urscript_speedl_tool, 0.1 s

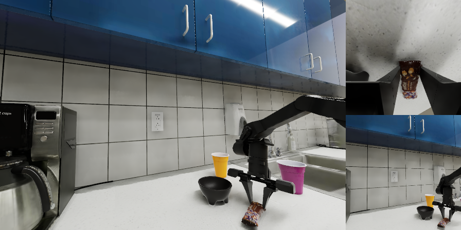R 272 264 451, -20 97 -16, 68 1 -73, 29. Camera 286, 0 -8 100, 100 2 0

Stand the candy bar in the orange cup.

speedl(in_tool([-0.015, -0.010, -0.062, 0.05, 0.13, -0.02]), a=5)
rq_move(182)
